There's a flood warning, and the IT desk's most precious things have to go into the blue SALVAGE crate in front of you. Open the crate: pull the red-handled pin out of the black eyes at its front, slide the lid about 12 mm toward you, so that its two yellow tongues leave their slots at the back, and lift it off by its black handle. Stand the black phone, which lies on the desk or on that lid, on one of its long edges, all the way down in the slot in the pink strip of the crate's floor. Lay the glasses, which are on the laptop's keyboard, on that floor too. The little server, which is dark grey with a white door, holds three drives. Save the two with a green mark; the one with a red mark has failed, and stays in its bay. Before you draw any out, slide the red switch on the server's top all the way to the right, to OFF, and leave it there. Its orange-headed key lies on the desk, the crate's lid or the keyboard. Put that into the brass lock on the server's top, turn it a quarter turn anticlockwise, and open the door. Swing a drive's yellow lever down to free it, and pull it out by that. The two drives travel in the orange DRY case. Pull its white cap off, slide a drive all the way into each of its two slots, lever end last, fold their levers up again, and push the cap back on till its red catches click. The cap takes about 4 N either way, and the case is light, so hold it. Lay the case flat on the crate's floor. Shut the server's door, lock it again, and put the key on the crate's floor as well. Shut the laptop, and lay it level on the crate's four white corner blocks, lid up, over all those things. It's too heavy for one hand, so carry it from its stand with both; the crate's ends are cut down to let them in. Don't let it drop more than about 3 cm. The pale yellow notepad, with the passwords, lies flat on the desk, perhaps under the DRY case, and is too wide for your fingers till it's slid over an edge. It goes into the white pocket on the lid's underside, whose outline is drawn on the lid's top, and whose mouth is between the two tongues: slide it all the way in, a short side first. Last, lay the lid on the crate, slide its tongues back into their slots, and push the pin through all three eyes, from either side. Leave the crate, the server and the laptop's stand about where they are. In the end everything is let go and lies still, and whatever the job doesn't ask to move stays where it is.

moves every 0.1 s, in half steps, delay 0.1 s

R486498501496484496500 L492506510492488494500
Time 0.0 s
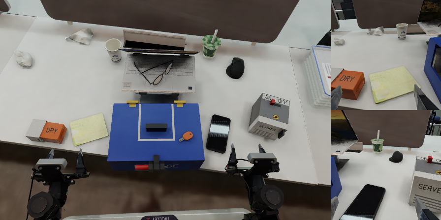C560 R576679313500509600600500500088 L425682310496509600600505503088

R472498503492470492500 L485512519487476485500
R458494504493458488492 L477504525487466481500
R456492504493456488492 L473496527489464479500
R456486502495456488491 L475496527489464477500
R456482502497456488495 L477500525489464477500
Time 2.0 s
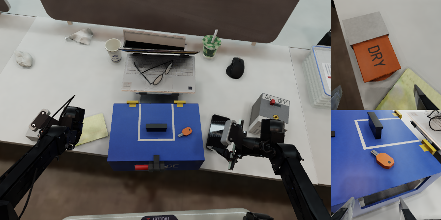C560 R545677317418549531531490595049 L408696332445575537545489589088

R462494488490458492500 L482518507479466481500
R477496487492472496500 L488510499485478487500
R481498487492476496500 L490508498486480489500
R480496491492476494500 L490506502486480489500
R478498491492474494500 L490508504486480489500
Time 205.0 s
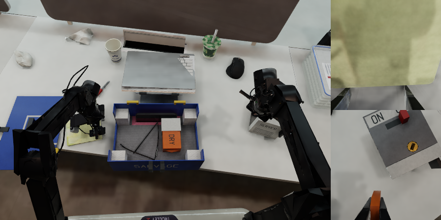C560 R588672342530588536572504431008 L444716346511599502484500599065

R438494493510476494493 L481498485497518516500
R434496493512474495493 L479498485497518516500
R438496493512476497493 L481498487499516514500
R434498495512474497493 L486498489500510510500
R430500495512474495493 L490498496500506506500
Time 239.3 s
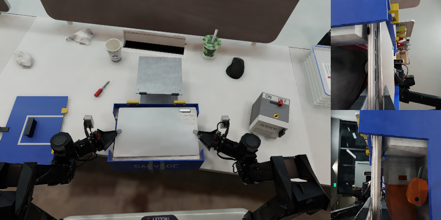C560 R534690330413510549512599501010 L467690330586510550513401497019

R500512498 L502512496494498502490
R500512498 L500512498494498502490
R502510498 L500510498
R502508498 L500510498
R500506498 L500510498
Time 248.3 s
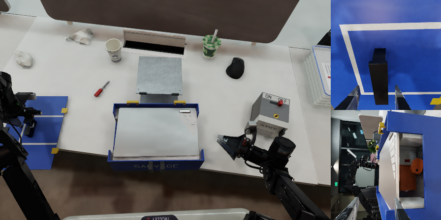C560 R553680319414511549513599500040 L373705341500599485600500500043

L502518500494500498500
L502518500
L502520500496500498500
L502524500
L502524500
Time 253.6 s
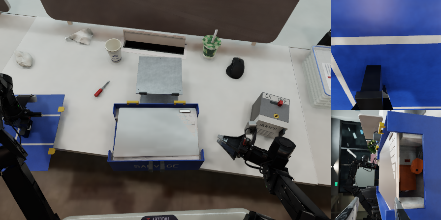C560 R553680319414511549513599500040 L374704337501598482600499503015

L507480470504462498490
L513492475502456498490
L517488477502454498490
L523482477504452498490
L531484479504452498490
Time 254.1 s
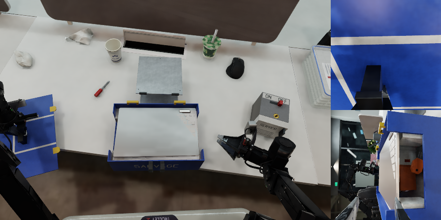C560 R553680319414511549513599500040 L377700329507598483595499532015

L535482480504454498490
L537480482504454498490
L541476484502454496490
L545474486502454496490
L549472484502454496490
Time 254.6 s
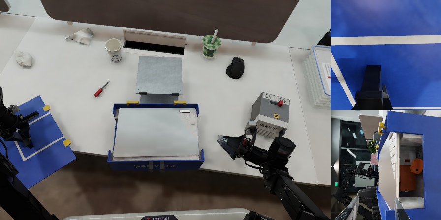C560 R553680319414511549513599500040 L384695323513598486578499563015

L551468484502452496490
L553466486502452494490
L557466487502452494490
L563464487502454494490
L565462489502454494490
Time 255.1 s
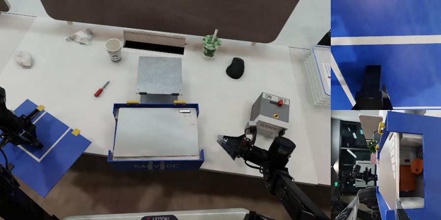C560 R553680319414511549513599500040 L395688319517598491552498586015

L570460491502454492490
L572460491500452492490
L552474496500468494490
L554476498500470494490
L562474499502468494490
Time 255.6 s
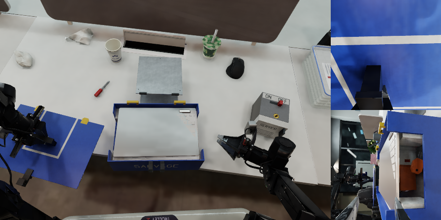C560 R553680319414511549513599500040 L409680316520598497524498597015

L564470499502470494490
L570472501502472492490
L574476503500472492490
L576476503502474492490
L578478506502476492490
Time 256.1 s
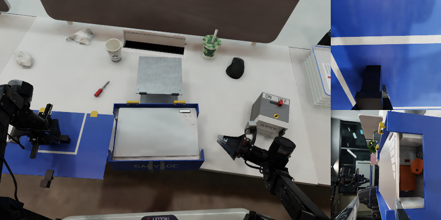C560 R553680319414511549513599500040 L423674315521598501504499600015

L580480508502478492490
L580482510502480492490
L579484514502484492490
L581484516502486492490
L579486516504488492490
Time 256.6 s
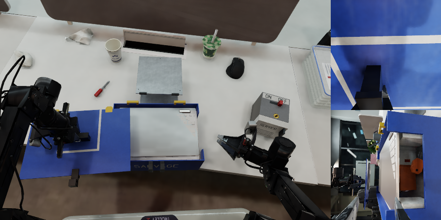C560 R553680319414511549513599500040 L440671315522598502492500600015

L579490518502490492490
L581492520502492492490
L579494520502494494490
L581496520502496494490
L583498520502498494490
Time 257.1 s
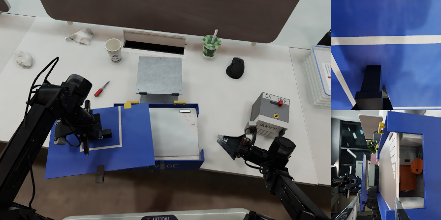C560 R553680319414511549513599500040 L457669317523597503488500599015

L579498520502500492490
L581498522502500492490
L583498522502502494490
L583500520502504494490
L581500520502504492490
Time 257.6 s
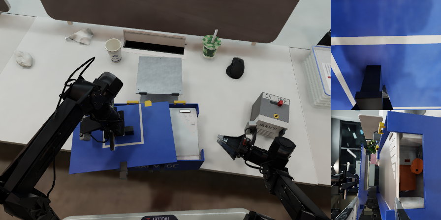C560 R553680319414511549513599500040 L475670320524597502490500600015

L581500522502506492490
L579500522502506494490
L573500517502508494490
L562500511500506494490
L550500510500504494490
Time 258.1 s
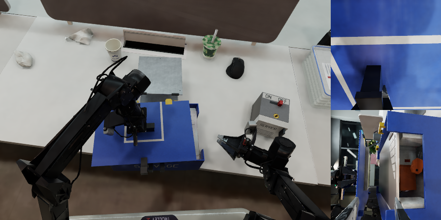C560 R553680319414511549513599500040 L491671324525597501496500600015

L544498508500504494490
L538498508500504494490
L534498506500504494490
L528496503500502494490
L522502503502502496490
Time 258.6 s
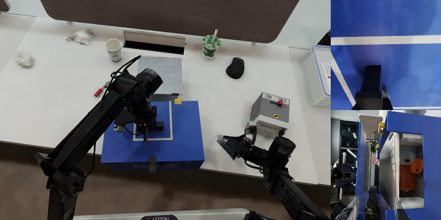C560 R553680319414511549513599500040 L497672325525597500499501600015

L516506503502500498490
L514512505502500500490
L514514507502500502490
L514508505
L514500505
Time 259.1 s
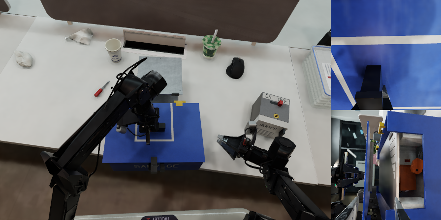C560 R553680319414511549513599500040 L498675325521598499499501600015

L512494505502500494490
L512496505502500494490
L512496503
L512496503
L510496502
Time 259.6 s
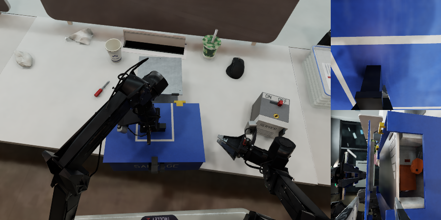C560 R553680319414511549513599500040 L499675325521598500499500600015

L508496500
L504498498
hold
hold
L500496500
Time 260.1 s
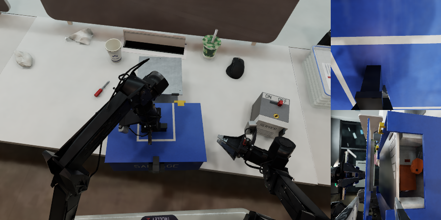C560 R553680319414511549513599500040 L500675326523597500499500600015

L500496500
hold
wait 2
L500500500500498502490
L500502502500498506490
L498504502500498506490
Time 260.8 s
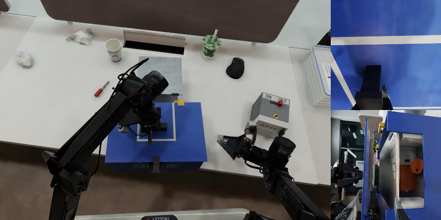C560 R553680319414511549513599500040 L500674326523597501499499600015

L496510502500498506490
L494518502
L496524502
L498522504
L500518504
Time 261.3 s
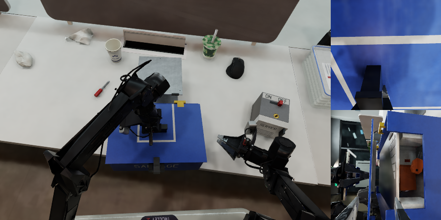C560 R553680319414511549513599500040 L500677325521598500498501600015

L498520504
L498524504
L498528504
L498526504
L498514504
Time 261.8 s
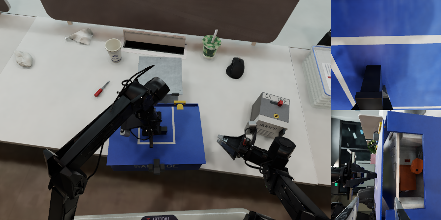C560 R553680319414511549513599500040 L500682325521598500498500600015

L498506502
L498504502
L498504508
L497502514
L497504516
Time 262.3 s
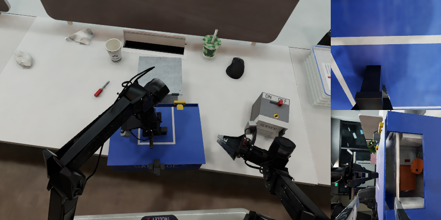C560 R553680319414511549513599500040 L500682326522598501498499600015

L497508514
L497508520
L497506518
L497506514
L498504510
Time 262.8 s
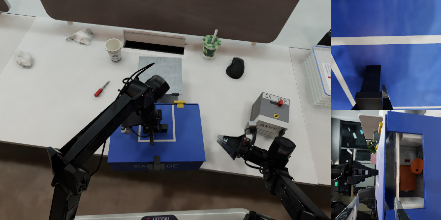C560 R553680319414511549513599500040 L500683328522598500498500600015

L498504506
L498504506
L498504506
L498504506
L498504504
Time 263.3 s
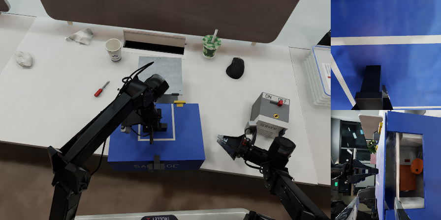C560 R553680319414511549513599500040 L500683329522598501498500600015

L498504502
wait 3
L498502502500500502526
L500502502500500502526
L498502500500500502521
L496508494
L484484493
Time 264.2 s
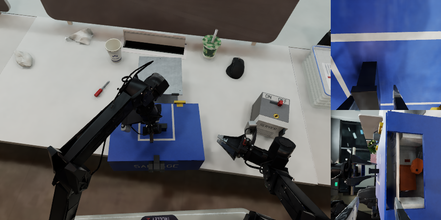C560 R553680319414511549513599500040 L500682330522598502498498600039

L474456493
L458450492502510504500
L450462494506520506500
L446476496512532511500
L448482500518538511500
